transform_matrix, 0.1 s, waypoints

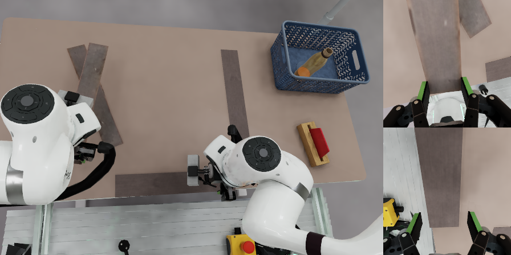R 261 -56 38, 1 -7 -100, 100 0 1, 78. L 316 356 104, 0 0 -100, -16 -99 0, 56. Camera 146 208 857, 31 -21 -93, -5 -98 20
right matrix: 0.000 1.000 0.006 0.261 0.997 0.001 -0.071 -0.056 -0.071 0.006 -0.997 0.038; gripper: 0.078
left matrix: 0.988 -0.157 0.001 0.316 -0.157 -0.988 0.000 0.356 0.001 0.000 -1.000 0.104; gripper: 0.056

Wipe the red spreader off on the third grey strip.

right matrix: 0.240 0.971 -0.007 0.278 0.969 -0.240 -0.062 -0.117 -0.062 0.008 -0.998 0.078; gripper: 0.030
left matrix: 0.987 -0.161 0.006 0.316 -0.161 -0.987 0.000 0.355 0.006 -0.001 -1.000 0.104; gripper: 0.017
